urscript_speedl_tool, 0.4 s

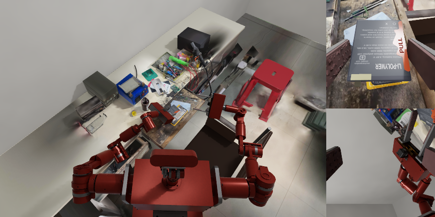R 222 1054 723, -98 -6 20, -19 69 -70, 89. L 56 1142 709, 54 66 53, 67 4 -74, 64. Camera 1185, 0 84 54, 100 0 0

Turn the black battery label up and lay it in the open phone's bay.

speedl(in_tool([0.000, 0.000, 0.000, 0.00, 0.00, 0.00]), a=5) # right
rq_move(15) # right
speedl(in_tool([-0.079, 0.022, 0.138, 0.09, -0.14, -0.22]), a=5) # left
rq_move(193) # left
